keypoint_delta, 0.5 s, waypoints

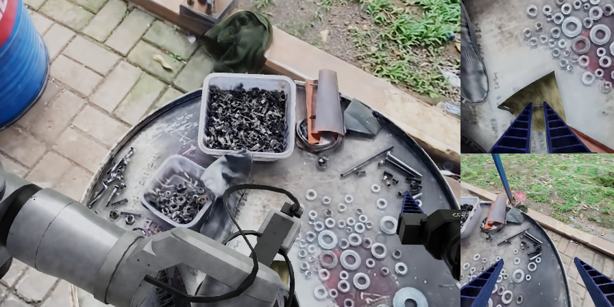R 288 652 271, 1 57 82, 100 1 -1, 103. L 44 752 174, 20 91 35, 88 0 -48, 18. Camera 764, 0 89 46, 100 0 0

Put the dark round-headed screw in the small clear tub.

L477430529494499503507499496
